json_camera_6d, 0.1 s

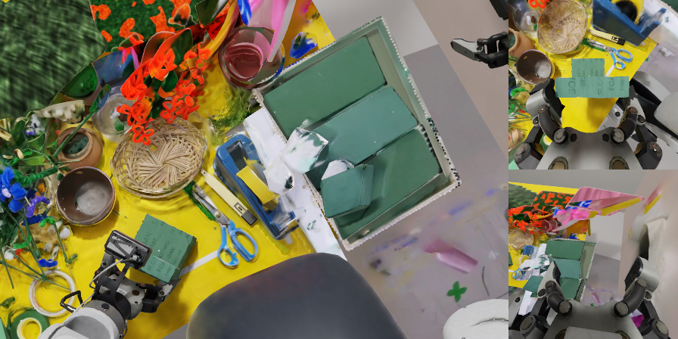R 355 -234 961, -48 -56 67, 81 -58 9, 121. L -189 170 1094, 29 -43 85, 90 43 -9, 109. Camera 1281, 0 -19 -98
{"right": {"position": [0.355, -0.234, 0.961], "rotation": [-0.346, -0.586, -0.733, 0.807, -0.584, 0.086], "gripper": 0.121}, "left": {"position": [-0.189, 0.170, 1.094], "rotation": [0.326, -0.794, -0.513, 0.899, 0.428, -0.093], "gripper": 0.109}}

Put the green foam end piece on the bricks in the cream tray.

{"right": {"position": [0.355, -0.234, 0.961], "rotation": [-0.345, -0.587, -0.732, 0.808, -0.583, 0.087], "gripper": 0.121}, "left": {"position": [-0.144, 0.115, 1.071], "rotation": [0.350, -0.768, -0.536, 0.878, 0.468, -0.097], "gripper": 0.069}}
